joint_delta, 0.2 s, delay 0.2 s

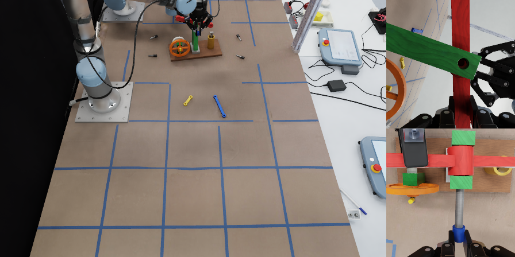R joints 108 -83 103 -110 -92 -83, 459 -103 198, 0 -4 -100, 99 16 -1, 15. L joints -89 -129 -135 75 13 -102, 396 -12 209, 25 -97 -3, 34 6 94, 20. Camera 426 -1138 1018, 0 51 -86, 100 -1 0

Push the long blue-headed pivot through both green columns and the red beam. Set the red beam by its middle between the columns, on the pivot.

R506502496503493502485 L506475537581475410480
